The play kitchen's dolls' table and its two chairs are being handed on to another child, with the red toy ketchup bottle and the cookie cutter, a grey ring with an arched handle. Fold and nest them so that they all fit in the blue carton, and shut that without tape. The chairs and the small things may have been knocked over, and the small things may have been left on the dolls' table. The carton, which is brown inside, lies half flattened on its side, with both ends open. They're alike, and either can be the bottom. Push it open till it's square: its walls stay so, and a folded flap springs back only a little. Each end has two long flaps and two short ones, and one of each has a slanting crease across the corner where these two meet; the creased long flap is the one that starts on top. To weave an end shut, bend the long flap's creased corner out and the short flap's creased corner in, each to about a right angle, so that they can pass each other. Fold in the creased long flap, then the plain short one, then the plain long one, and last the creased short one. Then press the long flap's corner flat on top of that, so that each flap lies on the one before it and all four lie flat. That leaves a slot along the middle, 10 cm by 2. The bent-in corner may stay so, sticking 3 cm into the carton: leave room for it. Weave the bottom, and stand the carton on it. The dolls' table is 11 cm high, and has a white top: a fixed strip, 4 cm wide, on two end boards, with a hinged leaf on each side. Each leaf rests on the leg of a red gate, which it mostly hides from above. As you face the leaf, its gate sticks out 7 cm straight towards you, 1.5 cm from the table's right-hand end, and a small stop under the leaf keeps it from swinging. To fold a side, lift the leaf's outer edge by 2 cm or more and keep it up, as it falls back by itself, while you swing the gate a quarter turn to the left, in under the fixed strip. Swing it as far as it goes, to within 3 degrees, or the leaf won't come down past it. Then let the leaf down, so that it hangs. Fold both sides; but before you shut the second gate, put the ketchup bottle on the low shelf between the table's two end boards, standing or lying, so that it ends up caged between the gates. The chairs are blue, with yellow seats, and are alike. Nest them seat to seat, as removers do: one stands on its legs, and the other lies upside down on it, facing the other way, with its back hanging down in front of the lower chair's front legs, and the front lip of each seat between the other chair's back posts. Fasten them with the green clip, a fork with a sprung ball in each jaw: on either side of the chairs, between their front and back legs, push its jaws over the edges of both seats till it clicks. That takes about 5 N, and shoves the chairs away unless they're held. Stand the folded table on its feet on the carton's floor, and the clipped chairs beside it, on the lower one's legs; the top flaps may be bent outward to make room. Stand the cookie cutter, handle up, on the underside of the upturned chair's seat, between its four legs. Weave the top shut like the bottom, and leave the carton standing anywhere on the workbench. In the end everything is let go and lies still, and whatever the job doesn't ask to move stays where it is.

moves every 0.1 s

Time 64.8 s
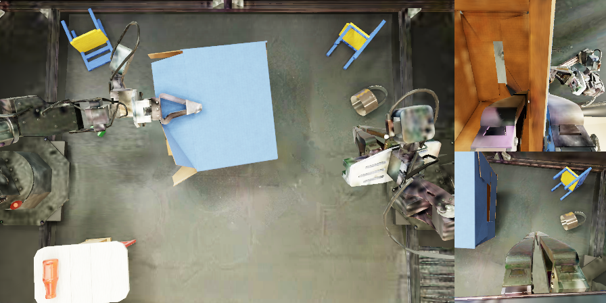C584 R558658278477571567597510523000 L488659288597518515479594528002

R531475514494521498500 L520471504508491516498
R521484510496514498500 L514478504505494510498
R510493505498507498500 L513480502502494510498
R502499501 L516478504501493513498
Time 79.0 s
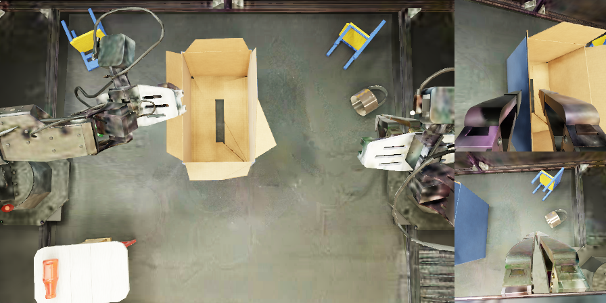C584 R565652282489574566599509507000 L473660295535580549408538505021

L488466499500508503500
L491471514500512506500
L493475524501514508500
L494478529501515508500
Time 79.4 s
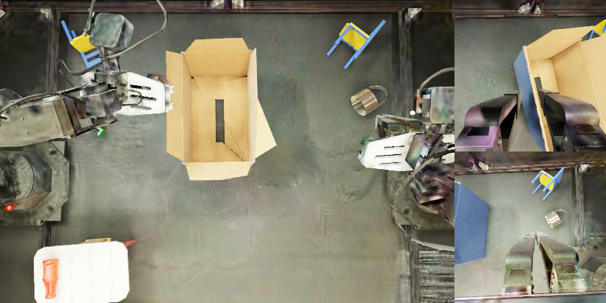C584 R565652282489574566599509507000 L469653298534583544406526523021

L495480529500516509500
L495482528500516510500
L495482528500516509500
L496482528500516509500
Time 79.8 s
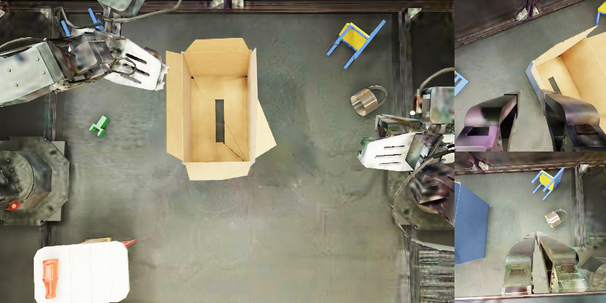C584 R565652282489574566599509507000 L466649308530588537412511546021

L496482529500515509500
L495482528501515509505
L495482528501516509505
L494484526501516509500
